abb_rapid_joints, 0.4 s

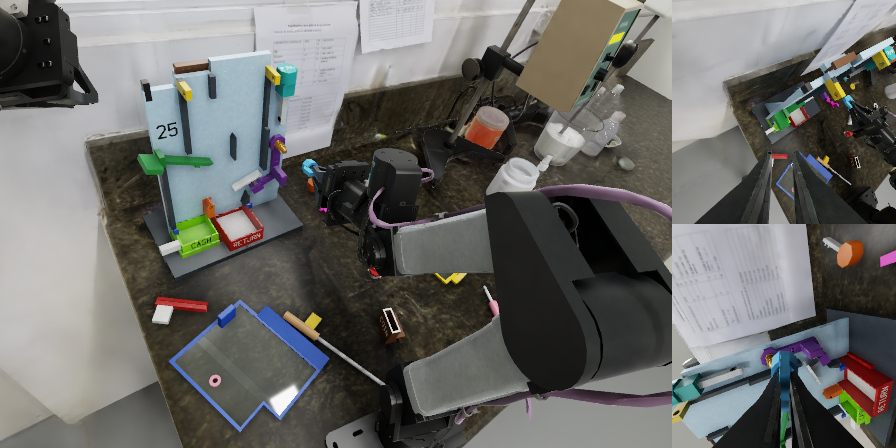R joints -11 81 24 39 -18 96, 391 -251 167, 95 14 -29, -31 16 -94, 6. L joints -19 98 113 -68 15 -9, 384 57 341, 46 -43 -78, -32 -90 30, 17. Camera -34 6 597, 54 -41 -74, -41 -89 20
T_ROB_R: MoveAbsJ [-10.9,81.4,24.5,39.4,-18.3,95.6], vmax, fine, tool0;
T_ROB_R: g_MoveTo 6.5;
T_ROB_L: MoveAbsJ [-18.5,97.9,112.8,-68.3,15.1,-9.2], vmax, fine, tool0;
T_ROB_L: g_MoveTo 16.8;

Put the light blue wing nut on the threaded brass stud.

T_ROB_R: MoveAbsJ [-6.9,84.2,20.4,56.7,-17.2,97.5], vmax, fine, tool0;
T_ROB_R: g_MoveTo 0.0;
T_ROB_L: g_MoveTo 16.2;
